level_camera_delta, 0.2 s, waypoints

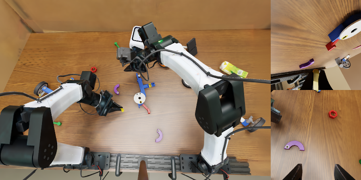R -68 573 357, -70 70 10, -5 -19 98, 40. L -108 667 188, 71 70 -10, 50 -40 76, 6. Camera 748, -4 92 38, 100 5 0

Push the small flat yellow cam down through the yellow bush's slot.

R500499502501500500499 L486467517481463480494
